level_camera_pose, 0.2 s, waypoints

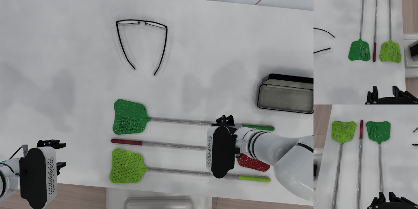R 138 765 -107, -26 96 1, 6 0 100, 17. L -244 666 -154, 21 98 0, 0 0 -100, 39. Camera 860, -2 100 -5, 100 2 0
R535691223474596501506500600017 L439667211521598500500500400039

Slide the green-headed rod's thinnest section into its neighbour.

R544681223479598501504500600017 L439667211521598500500500400040
